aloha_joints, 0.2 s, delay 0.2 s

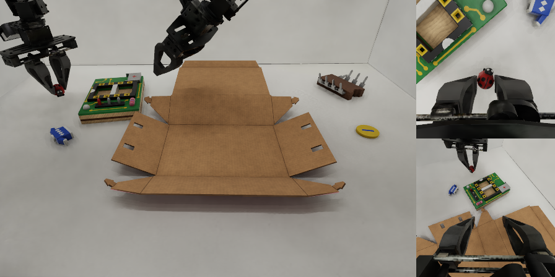R joints 34 28 9 59 24 -82, 410 88 132, 28 64 -72, 92 -39 1, 67. L joints 10 33 3 -1 55 -51, 445 371 65, -1 0 -100, -87 49 0, 23. Camera -110 -3 320, 80 2 -60, 2 -100 -1
[0.171, 0.568, 0.048, -0.016, 0.964, -0.888, 0.34, 0.601, 0.494, 0.160, 1.034, 0.421, -1.433, 1.00]

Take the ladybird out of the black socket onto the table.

[0.174, 0.605, 0.052, -0.017, 0.922, -0.882, 0.13, 0.601, 0.494, 0.160, 1.033, 0.421, -1.433, 1.00]
